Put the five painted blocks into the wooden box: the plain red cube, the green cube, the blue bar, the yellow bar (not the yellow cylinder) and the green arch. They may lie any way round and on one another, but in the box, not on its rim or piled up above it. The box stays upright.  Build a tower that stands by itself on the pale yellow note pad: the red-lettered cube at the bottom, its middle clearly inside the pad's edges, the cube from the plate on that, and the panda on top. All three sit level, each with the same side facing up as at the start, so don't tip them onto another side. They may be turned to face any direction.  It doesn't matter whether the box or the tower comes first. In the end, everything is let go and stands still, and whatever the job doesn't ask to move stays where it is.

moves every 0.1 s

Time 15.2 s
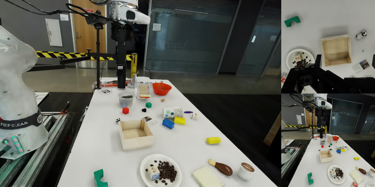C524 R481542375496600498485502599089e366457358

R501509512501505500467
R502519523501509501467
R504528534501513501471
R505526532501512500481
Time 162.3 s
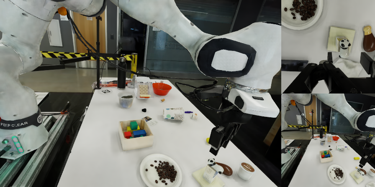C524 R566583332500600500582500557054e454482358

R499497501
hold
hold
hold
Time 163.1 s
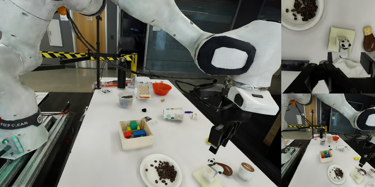C524 R565582332500600500582500557054e454481358

hold
hold
hold
hold
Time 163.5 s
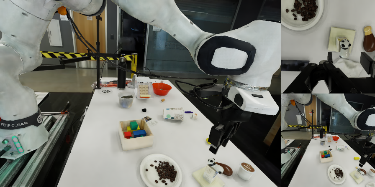C524 R565582332500600500582500557054e454481358

hold
hold
hold
hold
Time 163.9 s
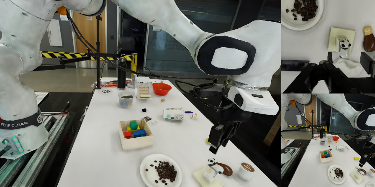C524 R565582332500600500582500557054e454481358

hold
hold
hold
hold
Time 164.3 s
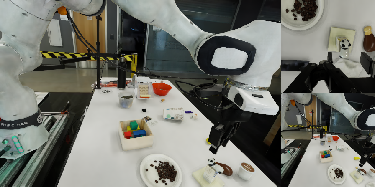C524 R565582332500600500582500557054e454481358

done
